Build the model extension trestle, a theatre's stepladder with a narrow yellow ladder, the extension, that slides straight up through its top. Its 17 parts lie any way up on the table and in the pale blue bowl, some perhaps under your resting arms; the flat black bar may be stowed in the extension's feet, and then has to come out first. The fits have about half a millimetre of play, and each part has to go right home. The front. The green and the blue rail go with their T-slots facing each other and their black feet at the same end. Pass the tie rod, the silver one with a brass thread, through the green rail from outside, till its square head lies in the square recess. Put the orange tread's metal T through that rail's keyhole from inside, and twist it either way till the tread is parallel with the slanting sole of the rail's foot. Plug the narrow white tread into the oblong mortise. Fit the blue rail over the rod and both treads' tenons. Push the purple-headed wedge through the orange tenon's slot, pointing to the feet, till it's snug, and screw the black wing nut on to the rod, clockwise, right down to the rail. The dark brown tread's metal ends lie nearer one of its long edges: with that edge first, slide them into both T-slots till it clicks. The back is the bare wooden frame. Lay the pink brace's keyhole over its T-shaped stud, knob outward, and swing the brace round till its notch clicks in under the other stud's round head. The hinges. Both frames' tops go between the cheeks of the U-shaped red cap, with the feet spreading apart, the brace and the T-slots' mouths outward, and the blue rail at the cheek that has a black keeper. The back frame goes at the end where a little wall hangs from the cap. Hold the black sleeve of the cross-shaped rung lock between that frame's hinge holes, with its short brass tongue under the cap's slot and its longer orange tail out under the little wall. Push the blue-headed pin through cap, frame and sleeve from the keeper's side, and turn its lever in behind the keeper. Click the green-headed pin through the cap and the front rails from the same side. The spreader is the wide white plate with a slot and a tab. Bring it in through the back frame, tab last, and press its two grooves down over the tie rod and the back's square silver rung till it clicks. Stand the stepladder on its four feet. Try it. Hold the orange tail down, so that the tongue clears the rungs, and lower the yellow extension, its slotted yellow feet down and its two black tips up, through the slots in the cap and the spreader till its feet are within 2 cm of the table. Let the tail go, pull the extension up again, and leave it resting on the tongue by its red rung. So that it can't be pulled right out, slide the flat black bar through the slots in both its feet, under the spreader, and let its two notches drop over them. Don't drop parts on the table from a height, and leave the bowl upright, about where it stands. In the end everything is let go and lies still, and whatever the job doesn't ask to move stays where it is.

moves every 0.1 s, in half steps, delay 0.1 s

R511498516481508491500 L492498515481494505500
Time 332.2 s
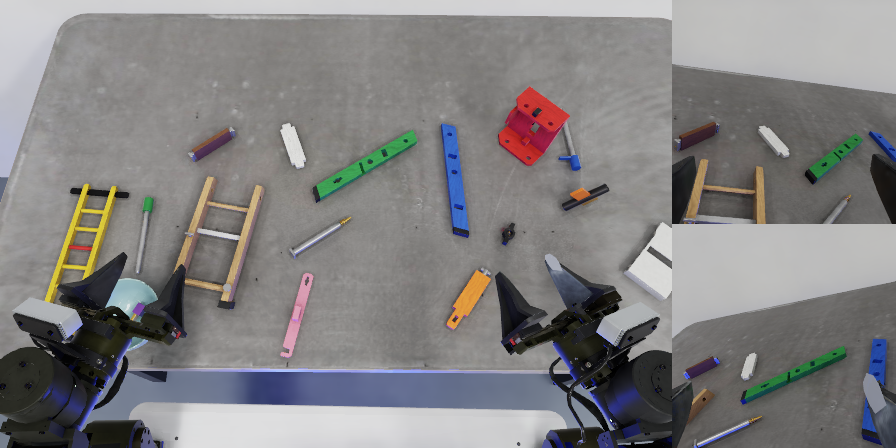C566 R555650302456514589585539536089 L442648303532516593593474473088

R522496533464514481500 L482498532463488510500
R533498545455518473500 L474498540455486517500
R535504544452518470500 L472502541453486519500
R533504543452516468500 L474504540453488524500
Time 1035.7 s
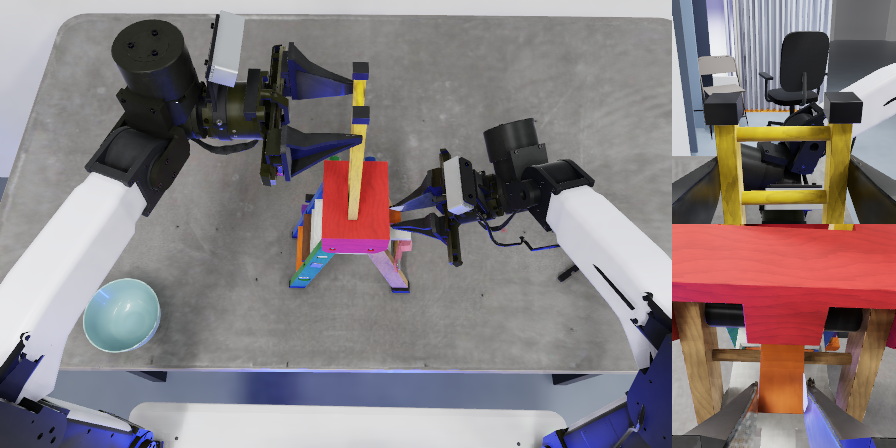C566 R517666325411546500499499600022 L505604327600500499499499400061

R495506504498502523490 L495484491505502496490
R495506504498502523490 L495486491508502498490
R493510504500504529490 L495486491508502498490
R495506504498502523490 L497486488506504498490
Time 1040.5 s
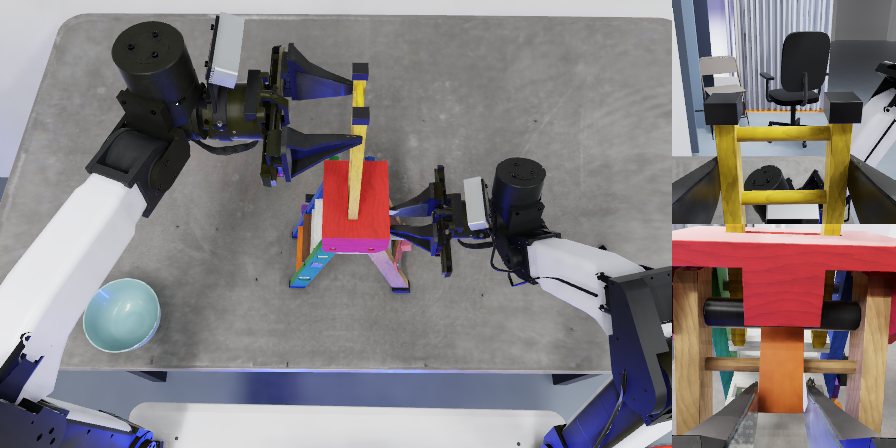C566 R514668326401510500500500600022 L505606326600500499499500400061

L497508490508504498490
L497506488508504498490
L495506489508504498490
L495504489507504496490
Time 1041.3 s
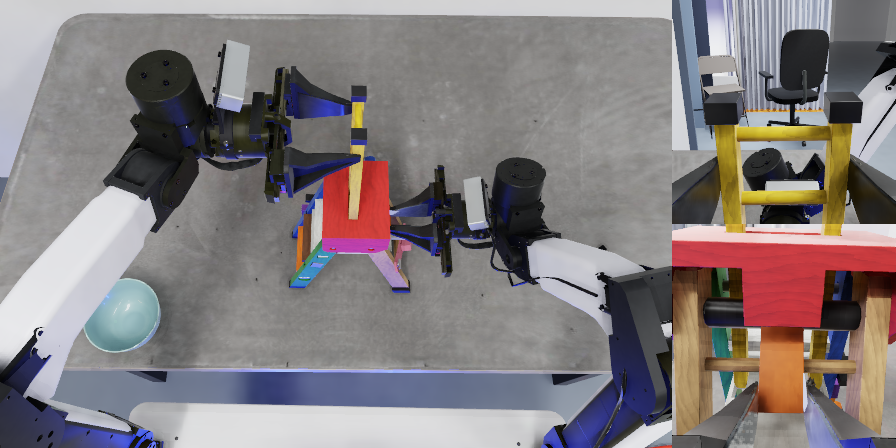C566 R514668326401510500500500600022 L505613326600500499499500400061

L495504491506502498490
L496500493508502498490
L498500492508504498490
L498500492506504498490
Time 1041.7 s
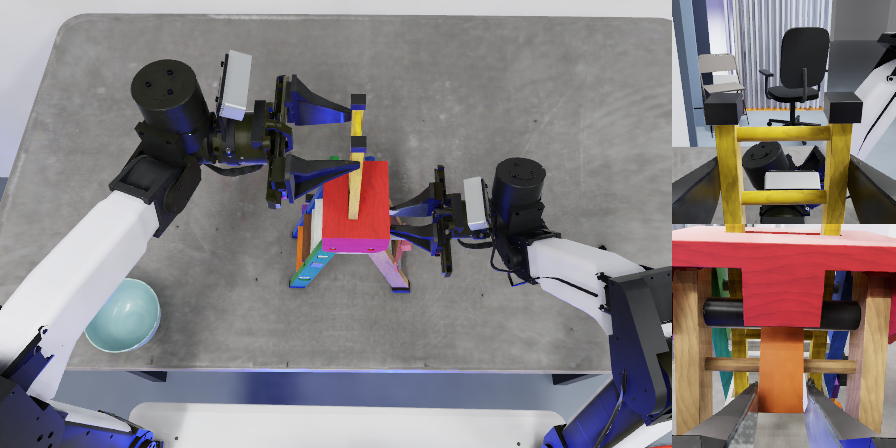C566 R514668326401510500500500600022 L504616326600500499499500400061

L496500493506504498490
L496496493506504498490
L496492493506504498490
L496490493506504498490
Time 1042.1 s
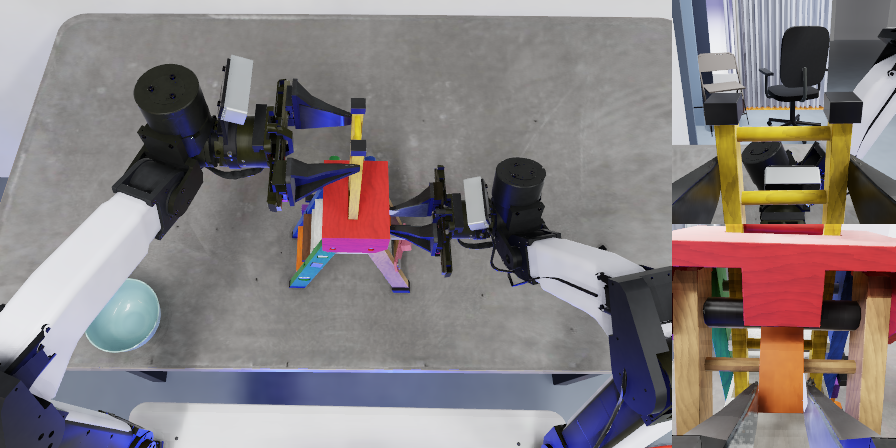C566 R514668326401510500500500600022 L505617326600500499499500400061

L496490493506504498490
L496490493505504496490
L496490493505504496490
L498490494
L498490494
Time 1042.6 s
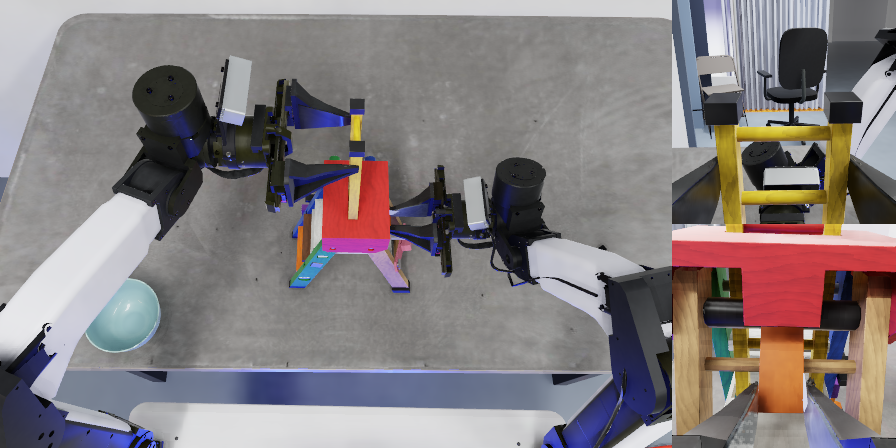C566 R514668326401510500500500600022 L504617326600499498498501400061

L498490494
L498490494
L498490494
L498490494
L498492494
L499494496
L499494496
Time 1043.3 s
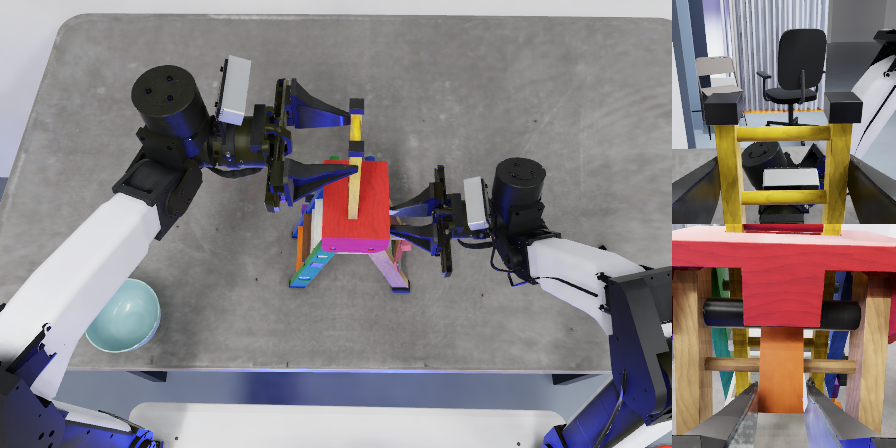C566 R514668326401510500500500600022 L504617326600499498498501400061

L499494496
L499494496
L501494496
L501494496
L499496496
L499496496
L499494496
L501494496
L501496496
L499496496
L499508498502498501490
L502522501501498502490
L503536503
L502548506496498501490
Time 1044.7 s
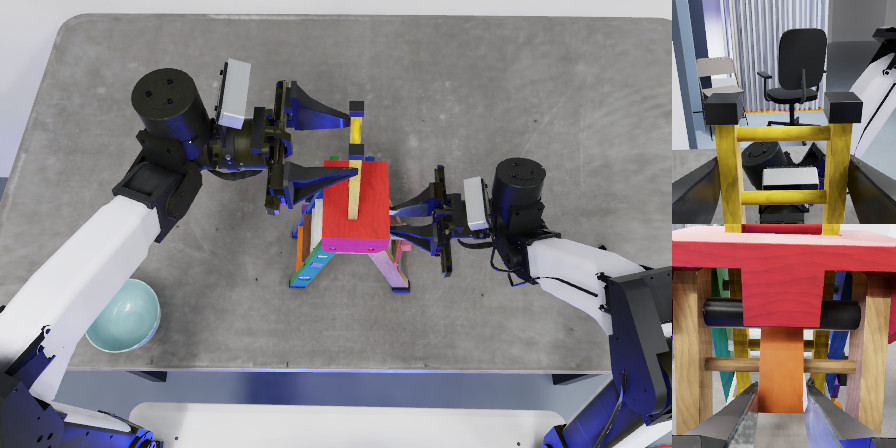C566 R514668326401510500500500600022 L504620326600499498498502400061

L502554506
L501554504
L501554504
L501554504
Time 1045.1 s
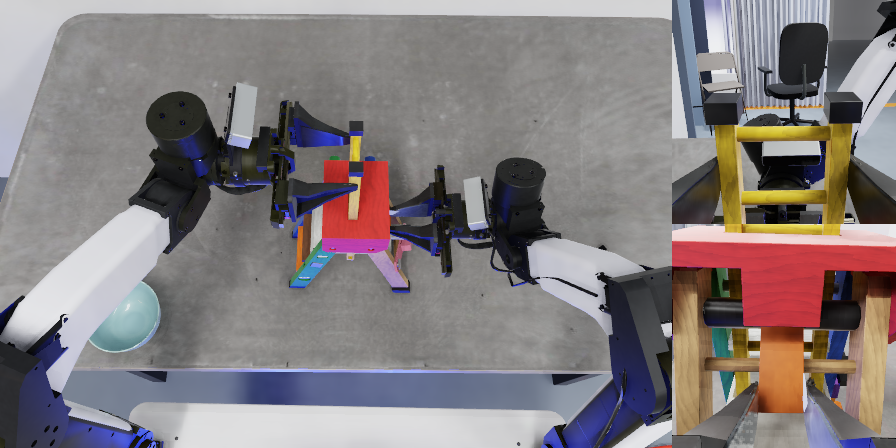C566 R514668326401510500500500600022 L504629326600499498498501400061

L501534502
L501532502
L501532502
L501538502
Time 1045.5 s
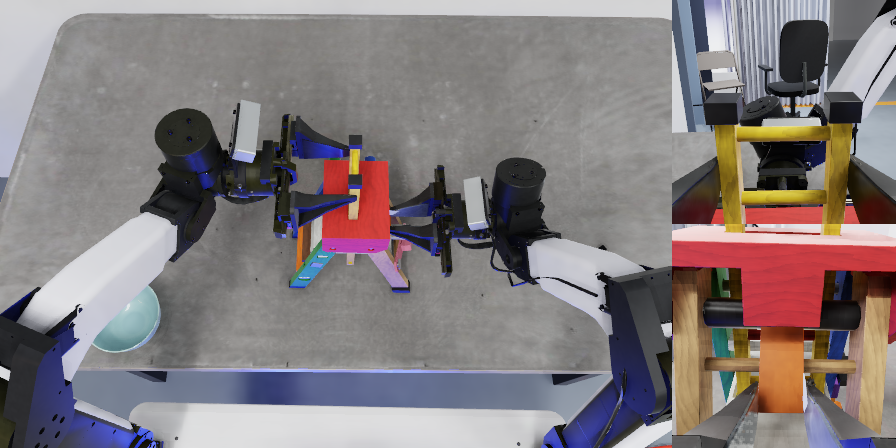C566 R514668326401510500500500600022 L504636326600499498498501400061

L501524502
L501518502
L501520502
L501524502
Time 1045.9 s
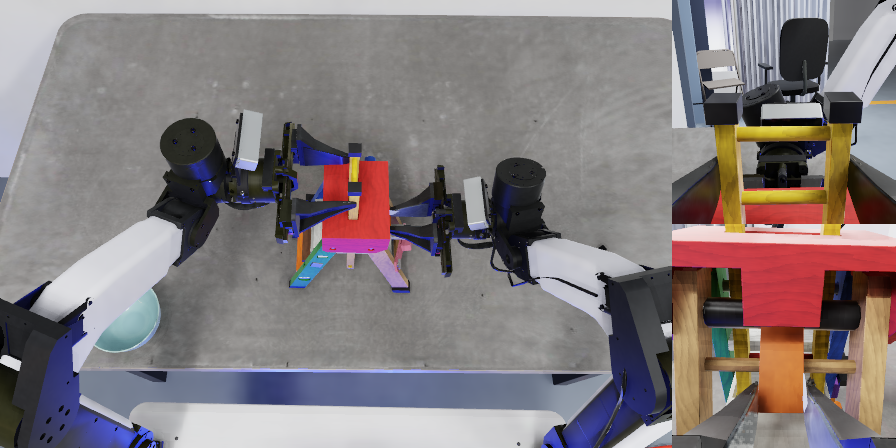C566 R514668326401510500500500600022 L504639326600499498498502400061

L499524502
L499520502
L501520502
L501518502
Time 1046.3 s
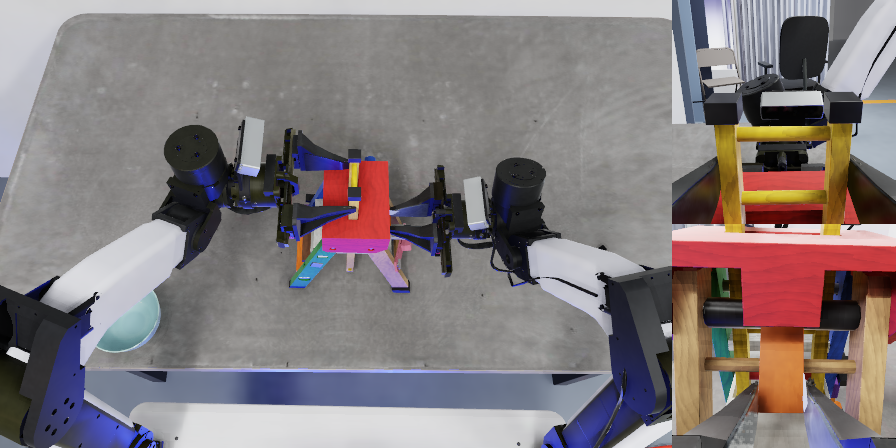C566 R514668326401510500500500600022 L504642326600499498498502400061

L499512502
L501508502
L501508502
L501508502
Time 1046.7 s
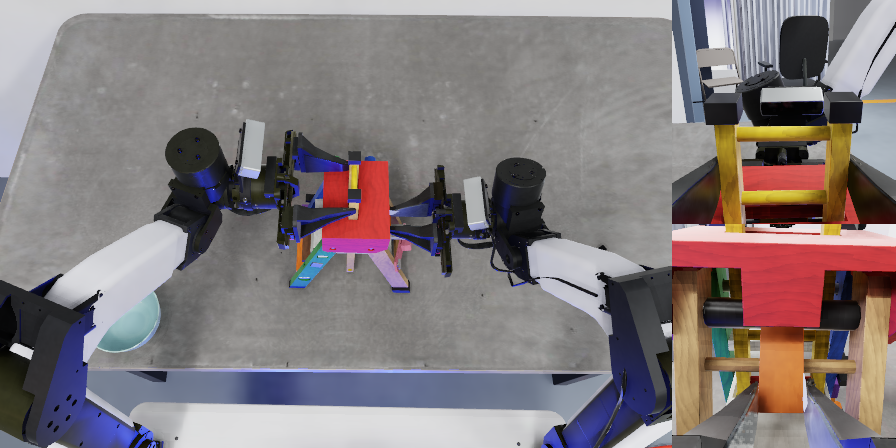C566 R514668326401510500500500600022 L504643326600499498498502400061

L499508502
L499508502
L501506502
L501504502
L501504502
L500504500
L501504502
L500504500
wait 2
R500500500500500500524
R500500500500500500524
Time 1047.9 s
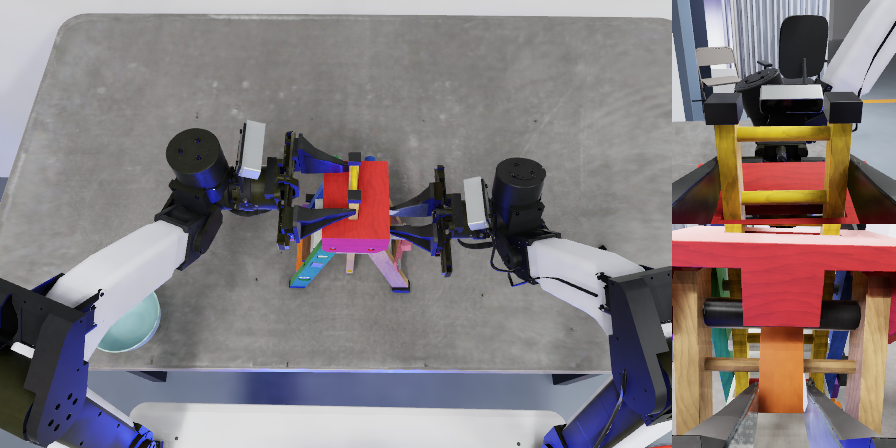C566 R514669326401511501502501600033 L504643326600499498498501400061

R499500498501500502519
R500494492
R500494494503496503500
R498492494504496501500
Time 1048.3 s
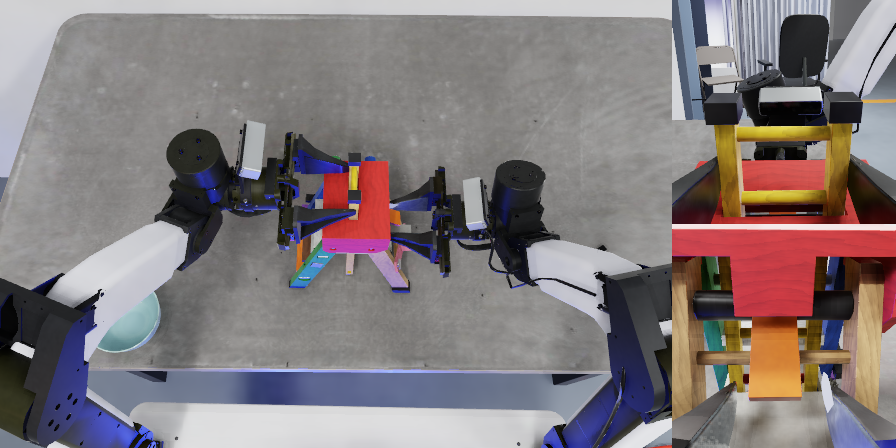C566 R514670326401511503503502600044 L504644326600499499499501400061

R498494494504494501500
R521488494504496501500
R544484494505496503500
R558480492505494503500
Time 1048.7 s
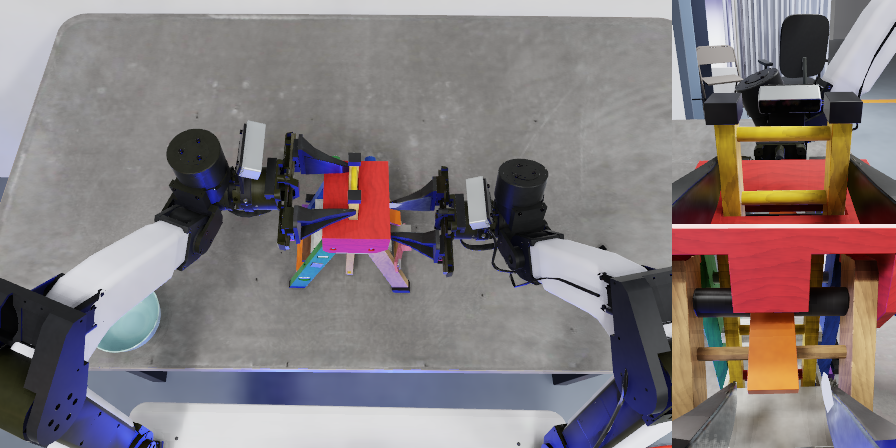C566 R519669327401512504504502600044 L504644326600499499499501400061

R555482489503492503500
R532486487503492503500
R511490487505494503500
R499490490505494503500 L500480500
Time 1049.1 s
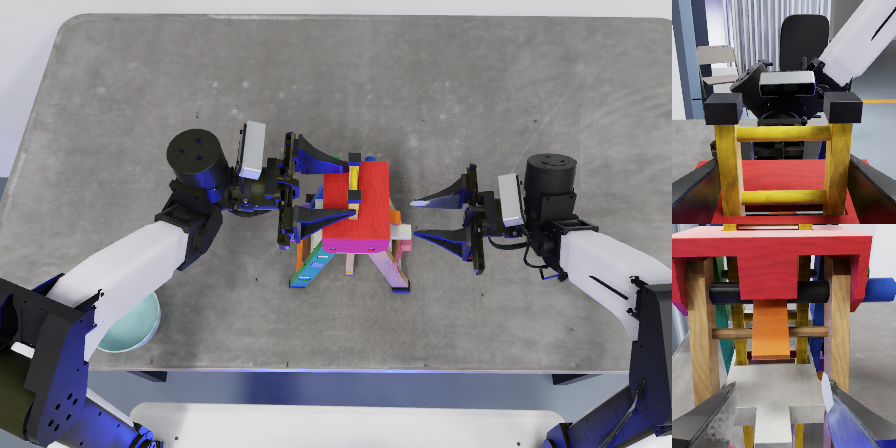C566 R526668326401512503503503600044 L504643326600499499499500400061

R498488494505494505500 L500460500
R498490494505494505500 L500444500
R498488494505494505500 L500440500
R498488494505496503500 L500444500
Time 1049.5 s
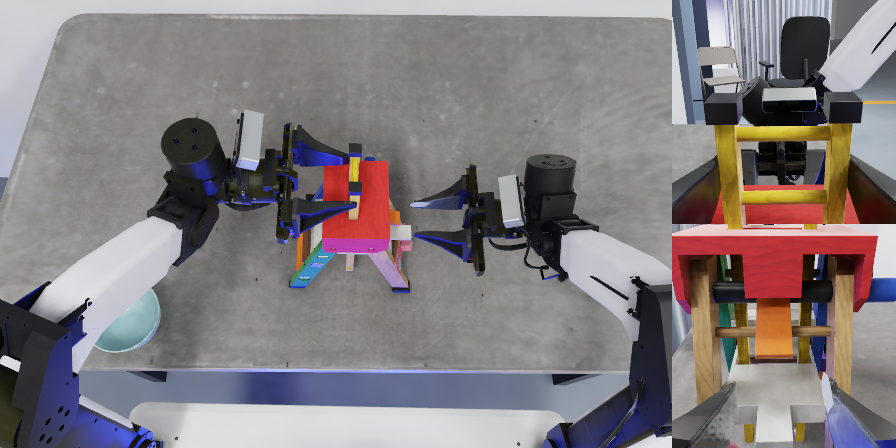C566 R526668326401512502503503600044 L504635326600500499499500400061

R498490494505496503500 L500444500
R498490494505496503500 L500442500
R499490496505496503500 L500444500
R499490496505496503500 L500444500
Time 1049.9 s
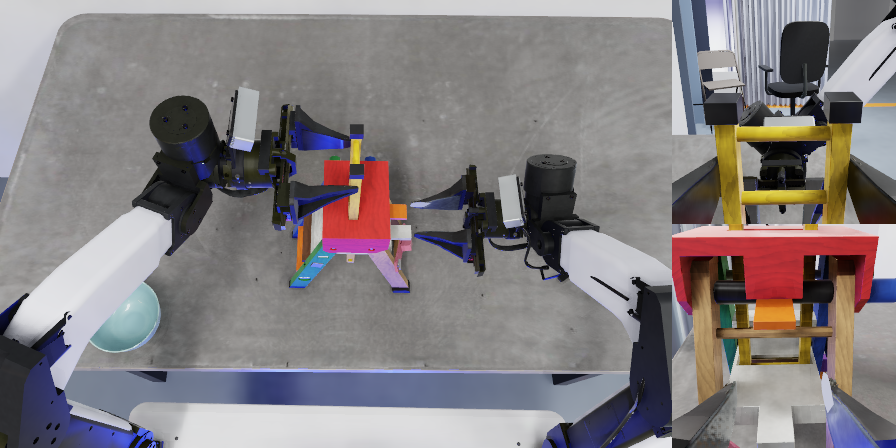C566 R526668326401512502503503600044 L505625326600500499499500400061

R499490496505496503500 L500446500
R497490497505496503500 L500462500
R497490497505496503500 L500480500
R499490496505496503500 L500490500
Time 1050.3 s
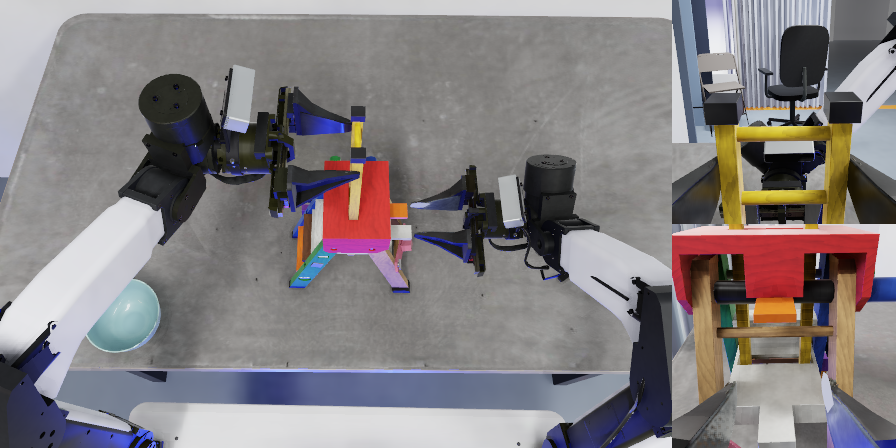C566 R526668326401512502502503600044 L505620326600500499499500400061

R499490496505496505500 L500492500
R497490497505496503500 L500492500
R497490497505496503500 L500502500
R498490494505496503500 L500512500
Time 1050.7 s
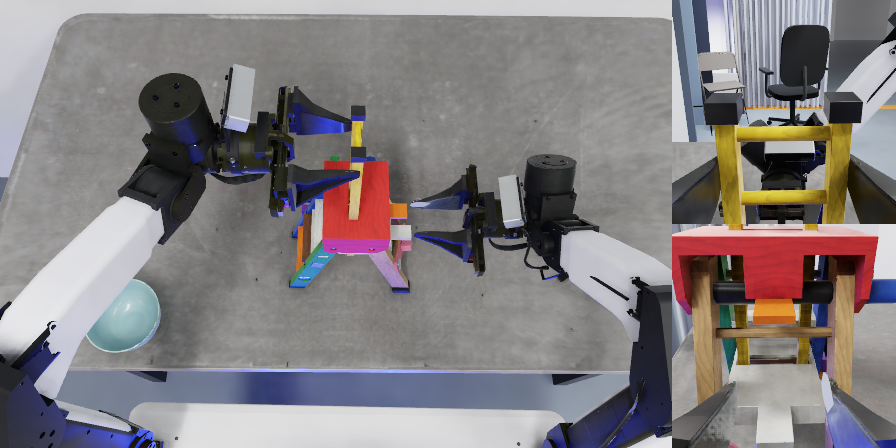C566 R526668326401512502503503600044 L505620326600500499499500400061

R498490494505496503500 L500510500
R499490496505496503500 L500510500
R499490496505496503500 L501512502
R497490497505496503500 L501516502
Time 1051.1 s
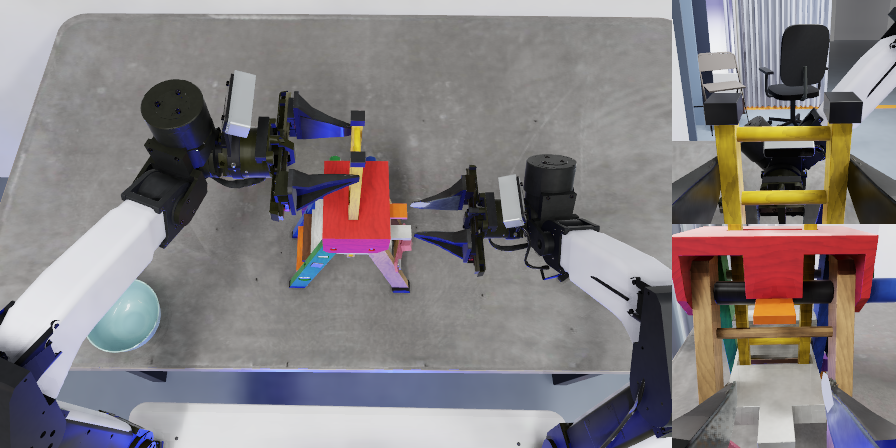C566 R526668326401512502502503600044 L505623326600500499499500400061

R499490496505496503500 L499510502
R499490496505496503500 L500508500
R497490497505496503500 L500508500
R497490497505496505500 L499510502
